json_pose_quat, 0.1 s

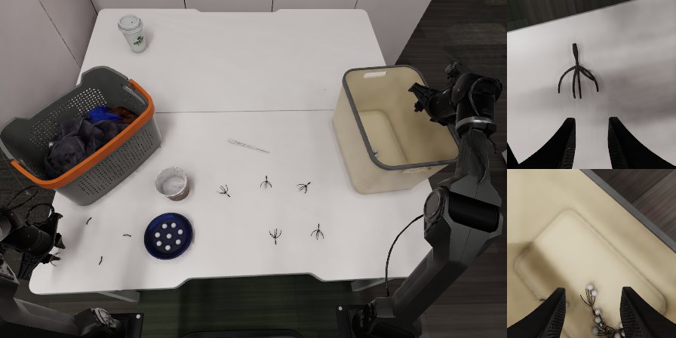R 494 -501 256, 46 -18 -87, -64 -75 -18, 39. L 202 485 47, -1 -1 -100, 97 -23 -1, 24. Camera -2 -2 866, 48 -5 -88, -3 -100 3
{"right": {"position": [0.494, -0.501, 0.256], "rotation": [0.001, -0.899, 0.356, -0.254], "gripper": 0.039}, "left": {"position": [0.202, 0.485, 0.047], "rotation": [0.001, 0.783, 0.622, -0.006], "gripper": 0.024}}

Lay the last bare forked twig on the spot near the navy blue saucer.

{"right": {"rotation": [0.000, -0.899, 0.356, -0.254], "gripper": 0.040}, "left": {"position": [0.199, 0.532, 0.041], "rotation": [0.002, 0.751, 0.660, -0.011]}}
